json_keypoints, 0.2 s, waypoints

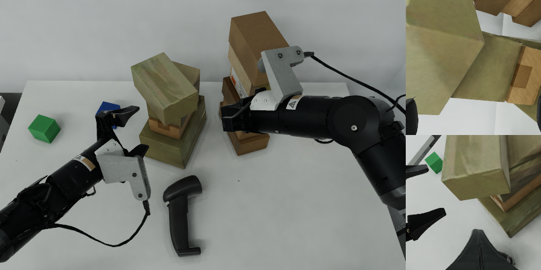R 320 -68 334, 49 63 -60, 54 -76 -36, 0. L 354 104 233, 82 -49 -30, -42 -13 -90, 87. Camera -19 -9 779, 55 -3 -83, -1 -100 3
{"right": {"points": [261.8, -144.2, 406.0, 314.7, -60.4, 337.4, 325.6, -75.6, 330.3]}, "left": {"points": [256.5, 163.4, 270.0, 332.1, 97.3, 185.5, 376.5, 111.3, 281.4]}}

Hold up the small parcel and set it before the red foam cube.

{"right": {"points": [262.0, -144.0, 406.1, 314.7, -60.2, 337.6, 325.6, -75.3, 330.4]}, "left": {"points": [259.8, 162.6, 266.5, 342.3, 86.8, 198.1, 368.7, 97.6, 300.5]}}
